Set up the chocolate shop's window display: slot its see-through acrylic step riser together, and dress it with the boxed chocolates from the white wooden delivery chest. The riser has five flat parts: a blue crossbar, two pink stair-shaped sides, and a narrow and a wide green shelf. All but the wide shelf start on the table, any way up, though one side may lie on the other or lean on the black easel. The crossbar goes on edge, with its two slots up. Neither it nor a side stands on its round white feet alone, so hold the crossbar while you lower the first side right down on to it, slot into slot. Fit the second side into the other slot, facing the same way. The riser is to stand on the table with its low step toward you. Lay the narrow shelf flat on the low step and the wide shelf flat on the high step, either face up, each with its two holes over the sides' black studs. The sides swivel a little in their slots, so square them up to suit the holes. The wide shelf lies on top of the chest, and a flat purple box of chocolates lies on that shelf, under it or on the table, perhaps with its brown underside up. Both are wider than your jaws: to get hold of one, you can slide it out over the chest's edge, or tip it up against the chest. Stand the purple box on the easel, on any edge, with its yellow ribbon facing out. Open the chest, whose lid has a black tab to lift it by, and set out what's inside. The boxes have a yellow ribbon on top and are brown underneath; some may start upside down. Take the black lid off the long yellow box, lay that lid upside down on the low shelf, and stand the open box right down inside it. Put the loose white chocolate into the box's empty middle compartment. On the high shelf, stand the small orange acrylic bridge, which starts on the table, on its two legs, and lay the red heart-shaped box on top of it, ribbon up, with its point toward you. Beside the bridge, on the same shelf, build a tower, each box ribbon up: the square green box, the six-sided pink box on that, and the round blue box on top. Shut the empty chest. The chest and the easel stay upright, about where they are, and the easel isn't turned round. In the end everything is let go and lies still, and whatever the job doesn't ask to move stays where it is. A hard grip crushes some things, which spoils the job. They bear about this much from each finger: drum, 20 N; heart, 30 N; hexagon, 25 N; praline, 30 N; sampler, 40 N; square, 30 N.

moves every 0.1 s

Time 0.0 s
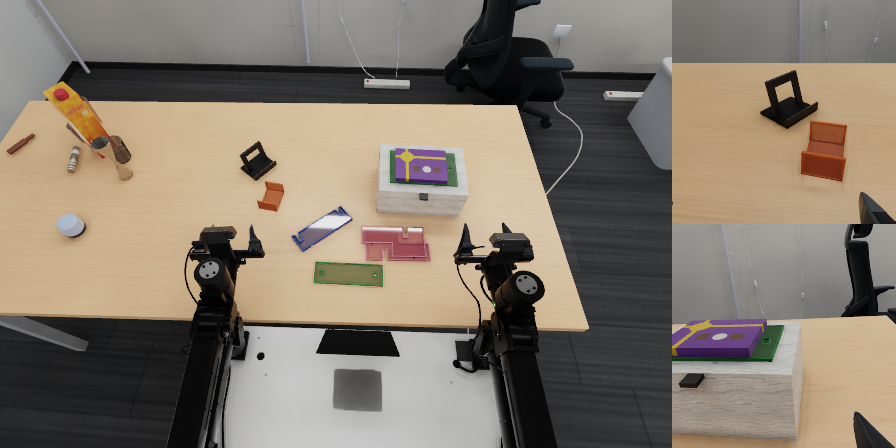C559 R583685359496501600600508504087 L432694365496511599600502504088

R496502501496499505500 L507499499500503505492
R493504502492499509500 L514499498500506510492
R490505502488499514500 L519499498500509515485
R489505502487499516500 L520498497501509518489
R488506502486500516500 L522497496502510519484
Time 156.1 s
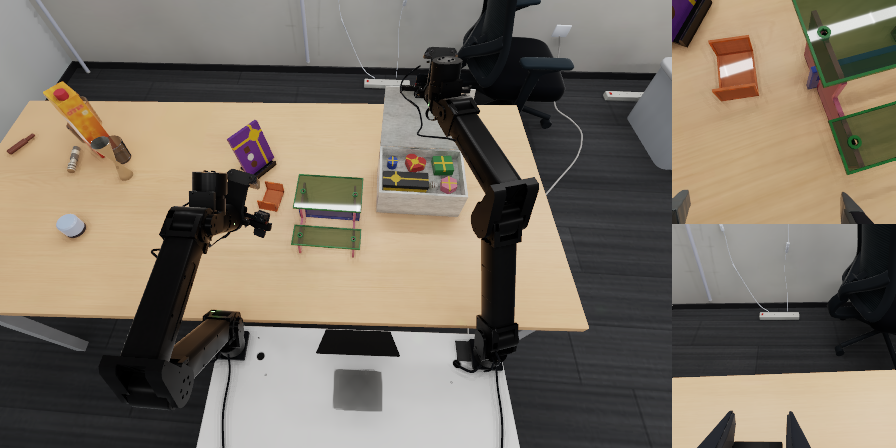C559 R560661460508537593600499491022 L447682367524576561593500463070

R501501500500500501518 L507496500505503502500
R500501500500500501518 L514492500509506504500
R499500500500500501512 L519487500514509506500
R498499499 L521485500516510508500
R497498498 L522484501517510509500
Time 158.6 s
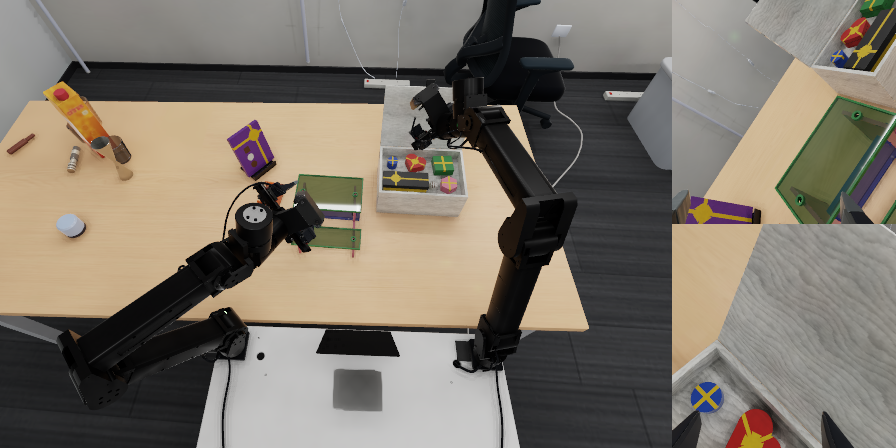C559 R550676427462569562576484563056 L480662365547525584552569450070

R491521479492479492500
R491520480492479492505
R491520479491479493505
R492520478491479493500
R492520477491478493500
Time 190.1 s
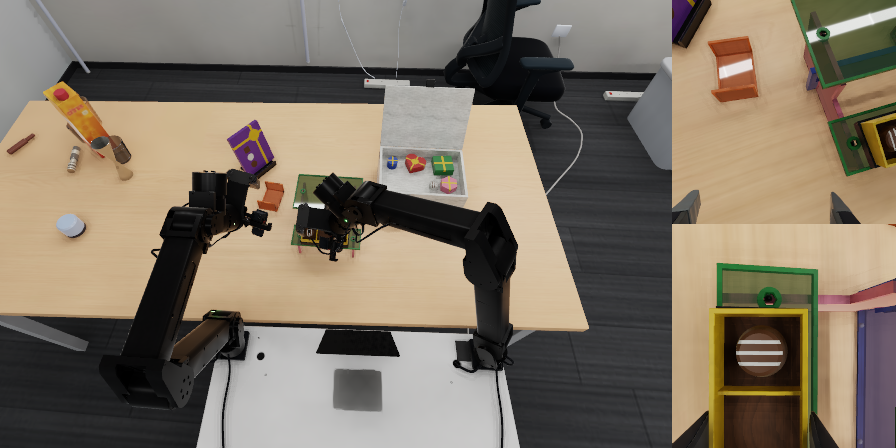C559 R487707366462590522509480597044 L447682367525576561593500463060

R500500499496500502490
R500500499495500501490
R500502498495499501490
R501505498495499500490
R501507498496499500490
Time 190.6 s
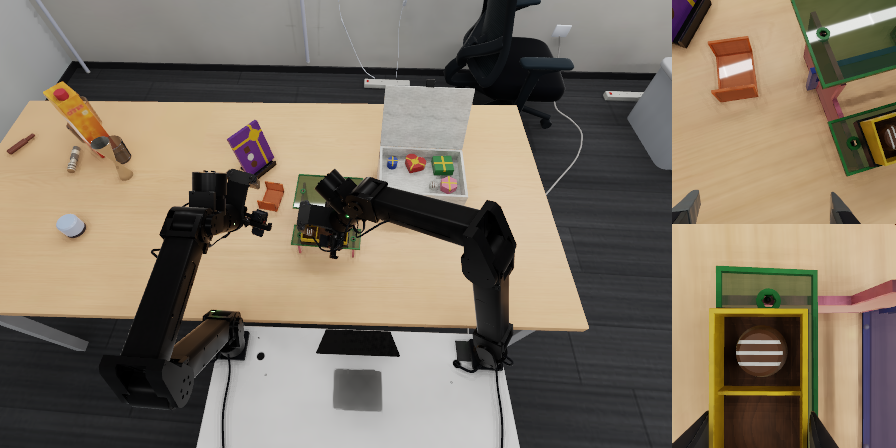C559 R487707366461590518510484598044 L447682367525576561593500463060

R501508498497499500490
R501506498
R500506498
R501506498
R501505498
R501506498
R501506498
R500500500500500500490
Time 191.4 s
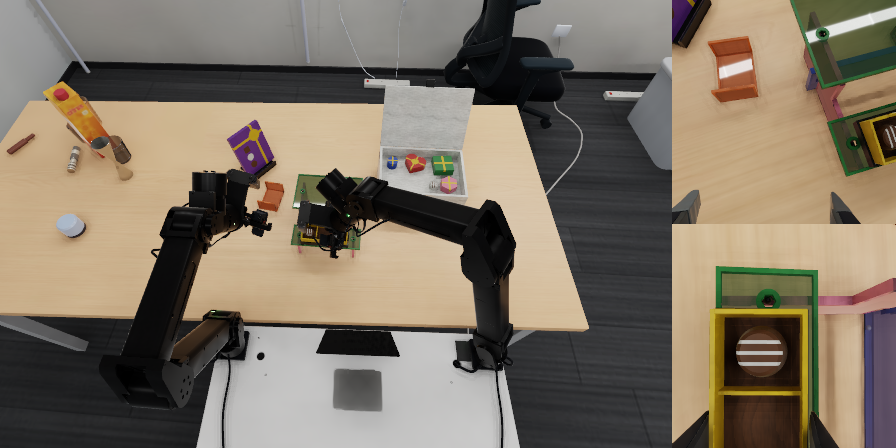C559 R487707366460590517510486598044 L447682367525576561593500463060

R500500500
hold
hold
R500501500500500500514
R500501500500500500512
R501499499500500500508
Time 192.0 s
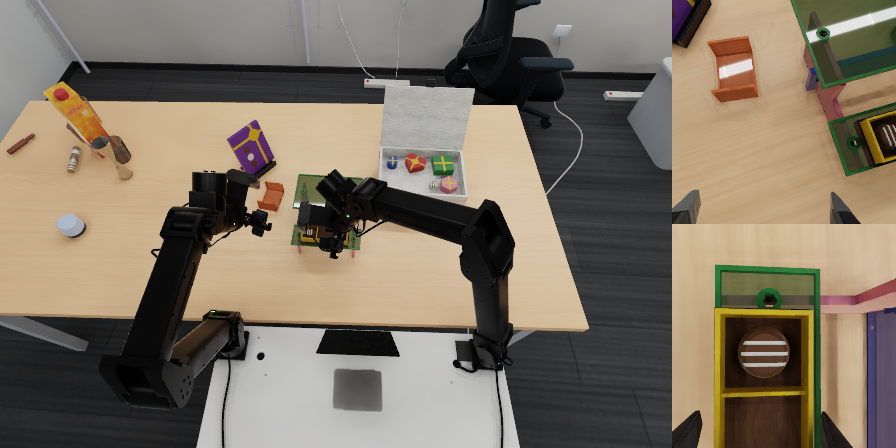C559 R487708366460590517510486598055 L447682367525576561593500463060

R501496500
R501488500
R501481500
R506471500
R512466499500500499500
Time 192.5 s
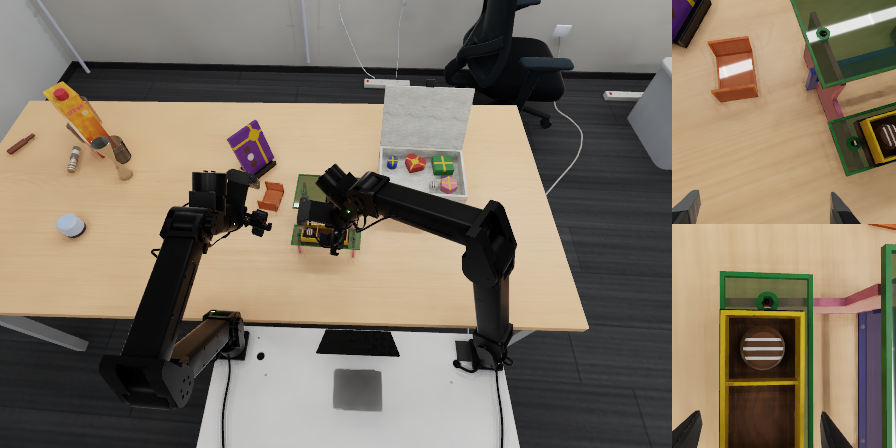C559 R488702366460590517510486599055 L447682367525576561593500463060

R521471504499500498495
R528481509
R532490512498500497493
R532493513498499497500
R530494512497498497494
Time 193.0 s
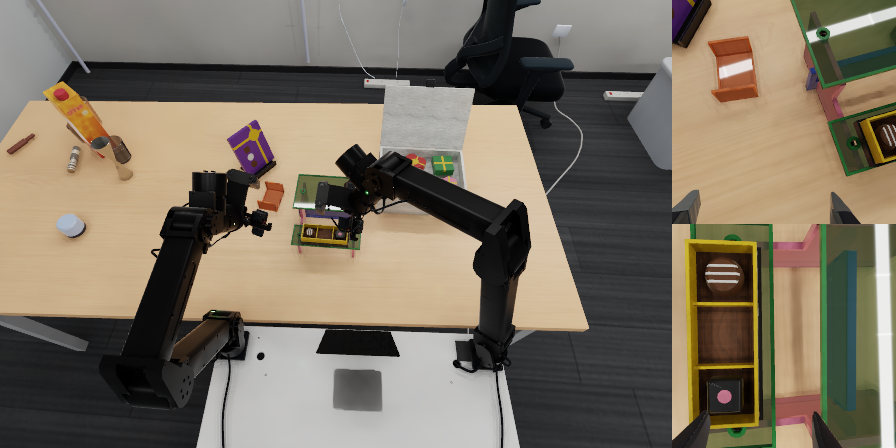C559 R501696372465592515511488599046 L447682367525576561593500463060

R530492512498499497500
R529492512498499497500
R529493512498499497500
R529493512498499498500
R530495512497499498500
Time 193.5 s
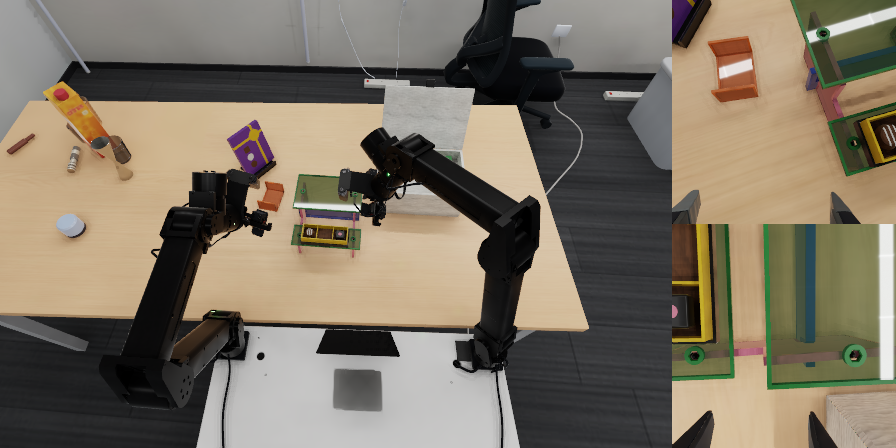C559 R515694379470594513511490599043 L447682367525576561593500463060

R530496512497498497500
R529496512497498497500
R529498511497498497500
R529497511497499497500
R529497512497499497500
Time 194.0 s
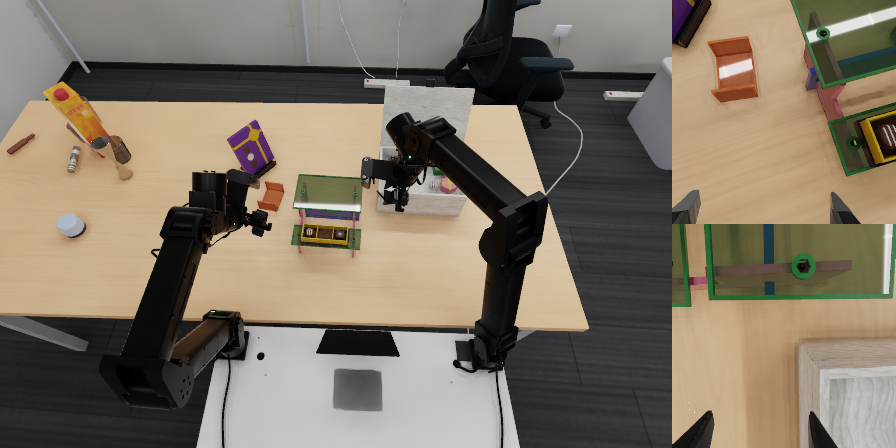C559 R530693387475596511511492599043 L447682367525576561593500463060

R529497511497499497500
R530499511497499497500
R529499511497499497500
R529500511497499497500
R530500511497499497500
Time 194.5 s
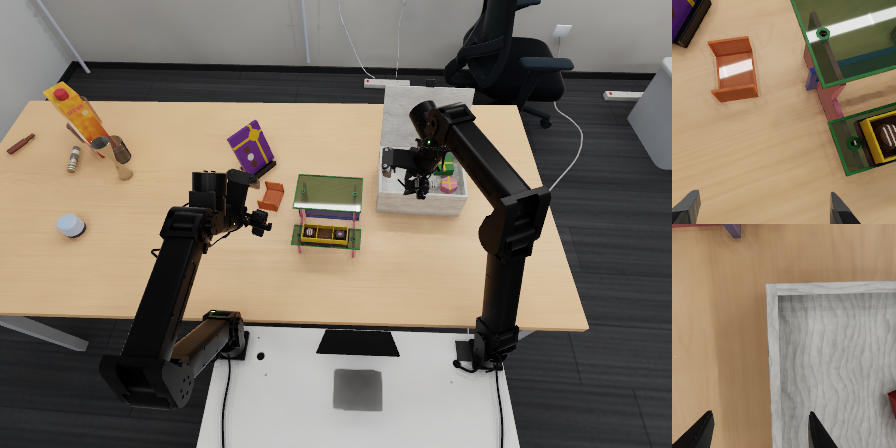C559 R543693394479598508511494599043 L447682367525576561593500463060

R530500511496499497500
R530500511496499496500
R531500511497499496500
R530500510497499496500
R520499505498499497500
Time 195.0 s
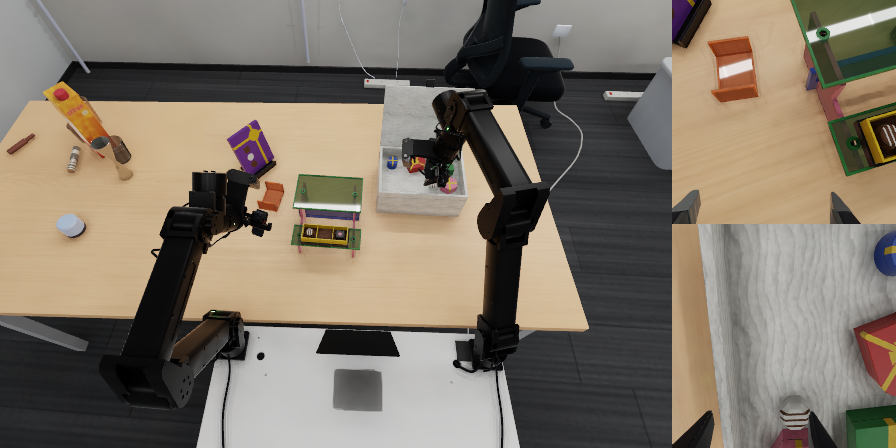C559 R557694401484599505511497599043 L447682367525576561593500463060

R516502502497499498500
R514503502498499498500
R515504503498499498500
R513502502
R509503500
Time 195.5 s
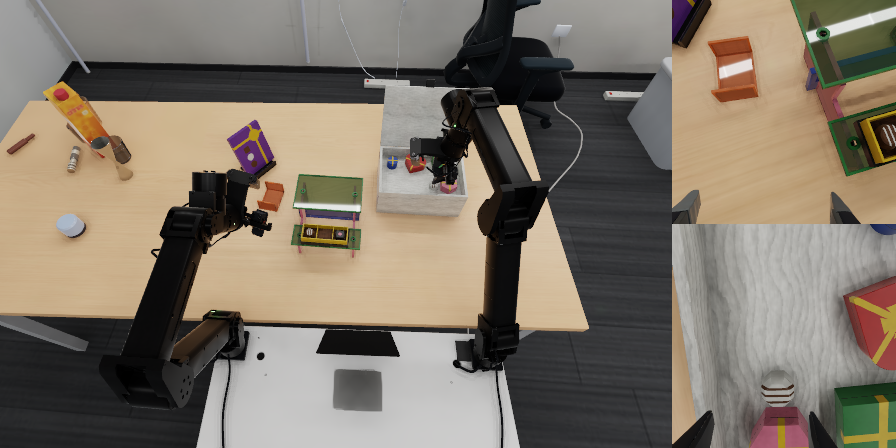C559 R563696404486599503510498599043 L447682367525576561593500463060

R507504499
R506505500498500499500
R506505500
R506505500
R506504500
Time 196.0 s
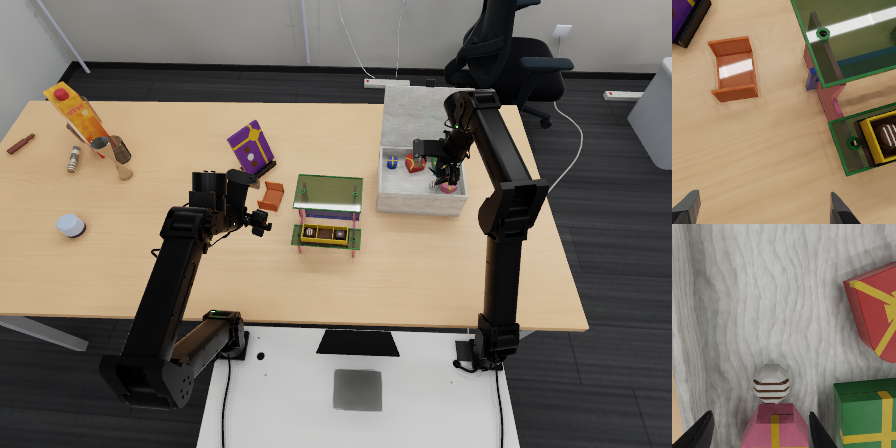C559 R565698404486599502510499599043 L447682367525576561593500463060

R504502499
R502501498
R502499498
R502499497
R502499497
R501499497
R501499497
R501499498
R501498499
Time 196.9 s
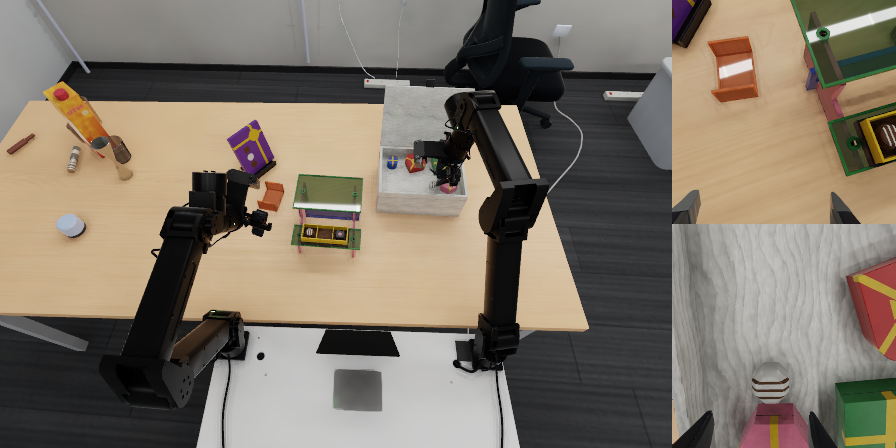C559 R566699404487599501510500599043 L447682367525576561593500463060

hold
hold
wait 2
R499508501
R498516501500499499500
R497520503
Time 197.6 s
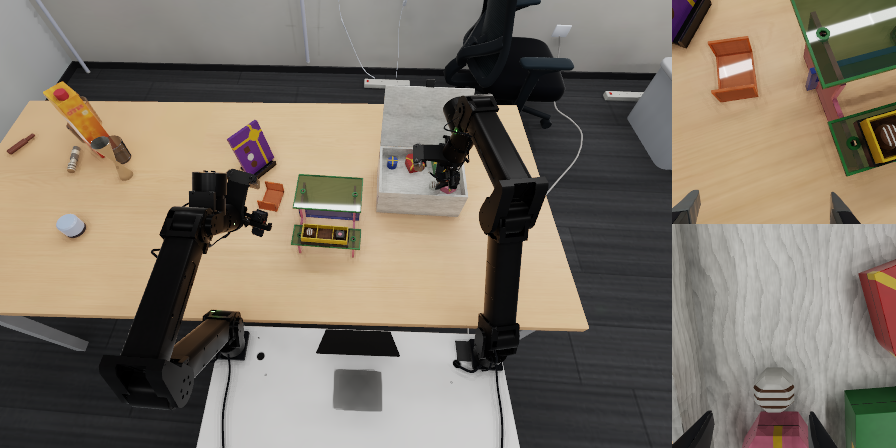C559 R566703404487599500510502600043 L447682367525576561593500463060

R496519504502498500500
R496513504
R497507504
R497502503501499501494 L494500498500497500500
R498500501501499500494 L489499496500494500500
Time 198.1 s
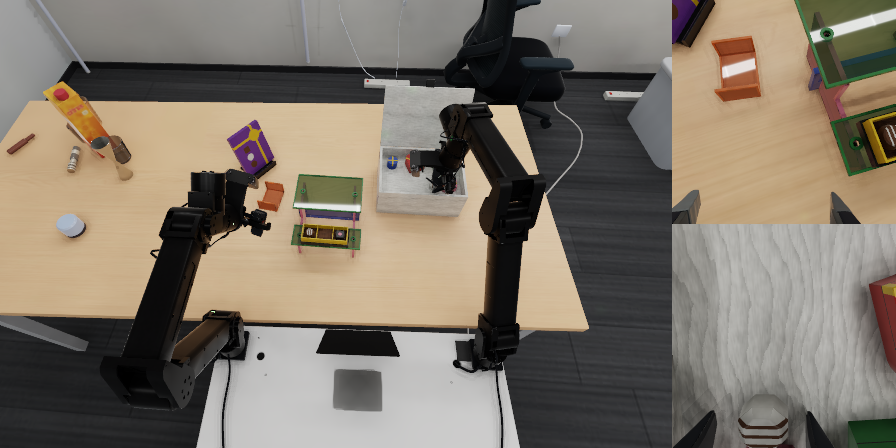C559 R565708405488599501508500600039 L445682367523575562594500465060

R498500500500500500488 L479499492499490501500
R498500500500500500488 L472500489499487501500
R499498500500500500488 L468500488499485501500
R499497500500500500488 L468499488499485500500
R500484497500500500488 L468500488498485500500
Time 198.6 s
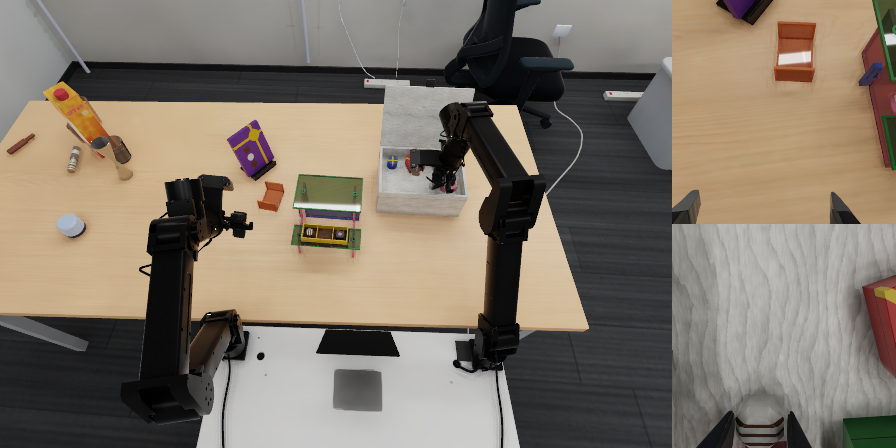C559 R565706405487599501508500600023 L431680363508576565599501487060

R501473494500500500488 L469500487499486500500
R504468485499500500494 L474498489500488500500
R507469477499500500494 L478498491500490500500
R508470475499500500494 L481498492500492499500
R505474472499500500504 L481498493500492500500
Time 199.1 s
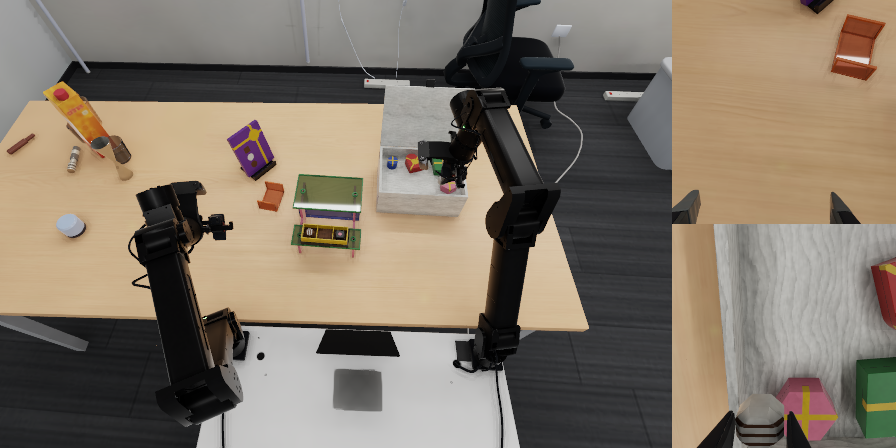C559 R567692397488599502508499600022 L419680359495576565600500507060

R501479468 L482498493500492500500
R499487479 L489499496500495500500
R488495486 L497500498
R478501487
R471501484
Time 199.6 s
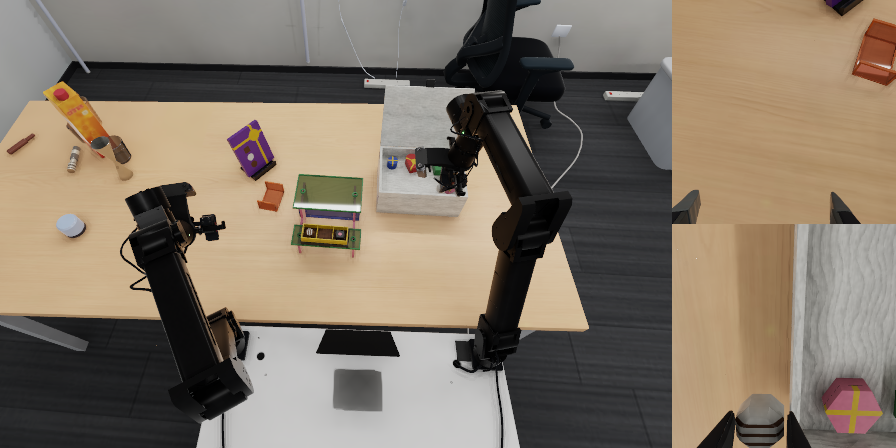C559 R563688388488599500507501600022 L415679357491576565599500513060

R471500486
R472501487
R472501487501503501500
R472501486
R471501487
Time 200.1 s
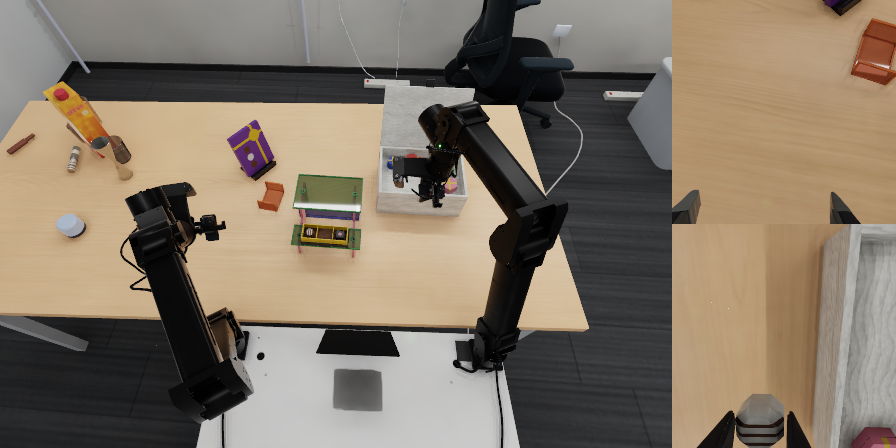C559 R548688380487599500507500600022 L415679357491576565599500513060

R470503488
R470504489
R471505490
R470505491
R470506492
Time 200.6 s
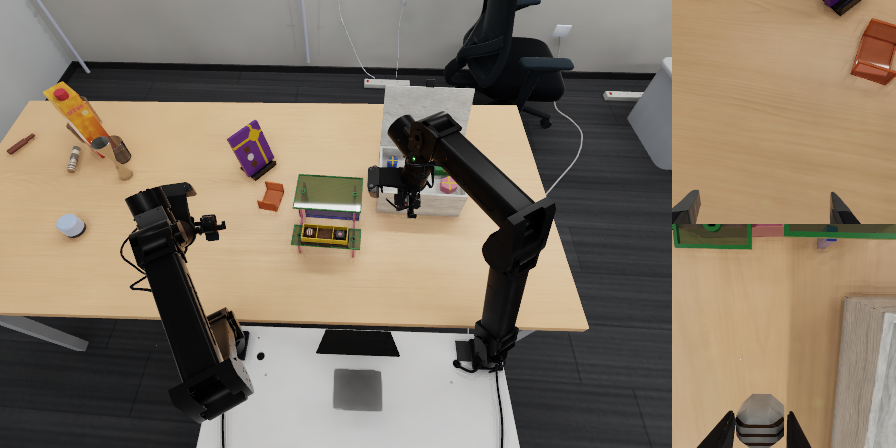C559 R534689375487599501507500600022 L415679357491576565599500513060

R469508492
R469508493
R468507493
R469507493
R468507492
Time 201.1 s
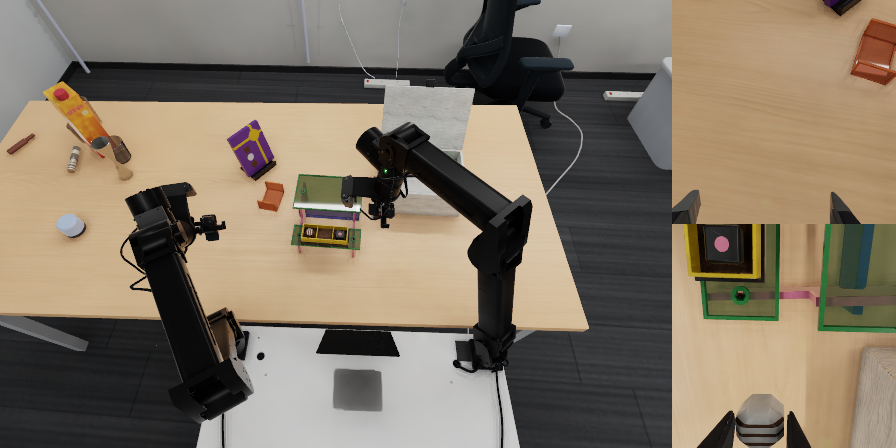C559 R519692370488599501507500600022 L415679357491576565599500513060

R468508493
R468509494500503501500
R469510496
R469510497
R468511498
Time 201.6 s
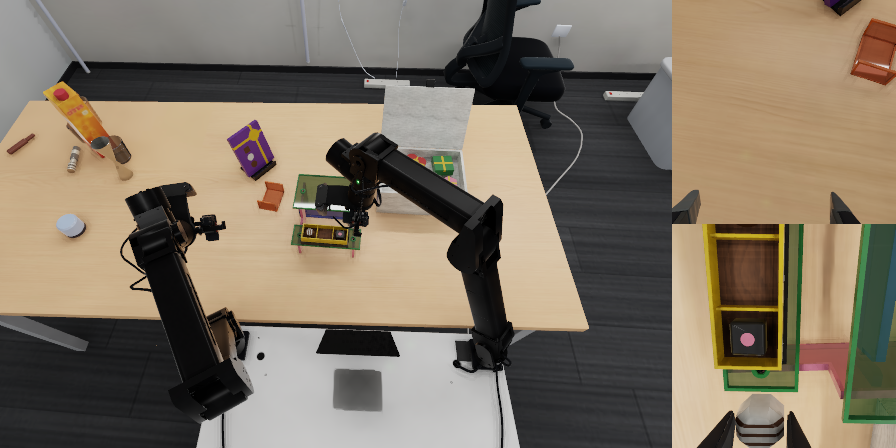C559 R504696368487599501508500600022 L415679357491576565599500513060

R469511498
R481509498
R485507498
R484506500
R483507499
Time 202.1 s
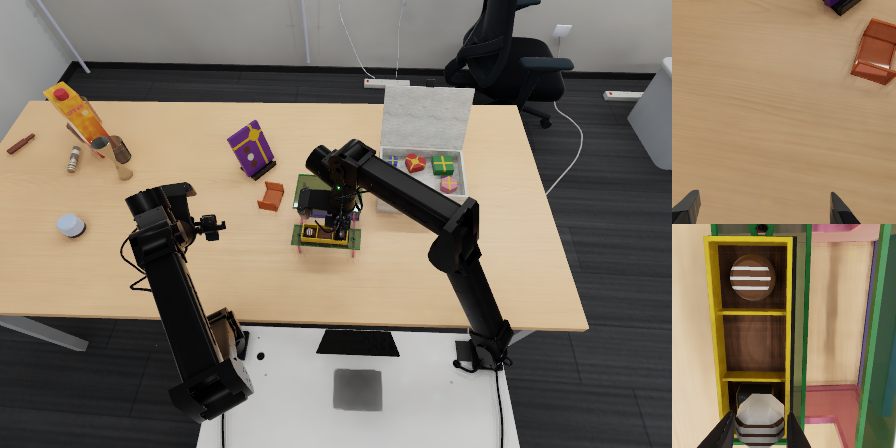C559 R495699367487599502509499600022 L415679357491576565599500513060

R487507497
R490505498
R491504499
R492504499
R492505499
